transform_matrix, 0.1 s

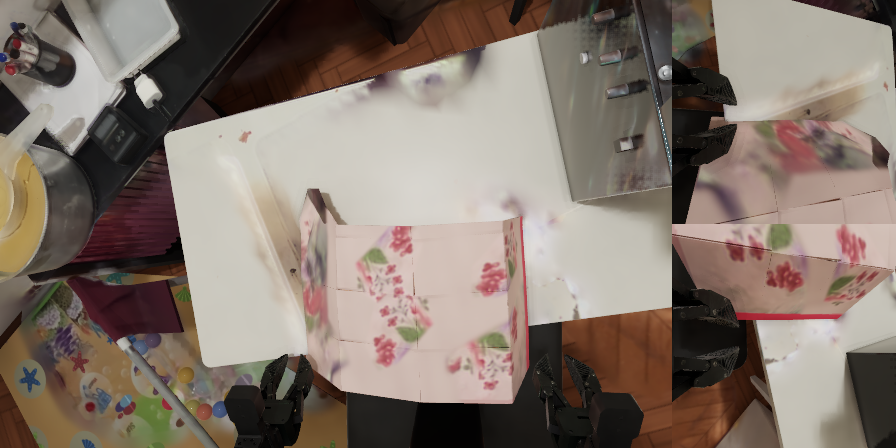R 68 -184 51, 48 9 -87, 0 -99 -10, 28. L 39 280 50, 49 4 -87, 8 -100 0, 28. Camera 302 -14 884, 0 24 -97, -1 -97 -24
right matrix: 0.877 -0.001 0.481 0.068 -0.050 -0.995 0.091 -0.184 0.478 -0.104 -0.872 0.051; gripper: 0.028
left matrix: 0.869 0.084 0.488 0.039 0.075 -0.996 0.039 0.280 0.489 0.003 -0.872 0.050; gripper: 0.028

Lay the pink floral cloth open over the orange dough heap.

right matrix: 0.877 -0.001 0.481 0.068 -0.051 -0.995 0.091 -0.184 0.479 -0.104 -0.872 0.051; gripper: 0.029
left matrix: 0.869 0.085 0.487 0.039 0.076 -0.996 0.039 0.281 0.489 0.003 -0.872 0.050
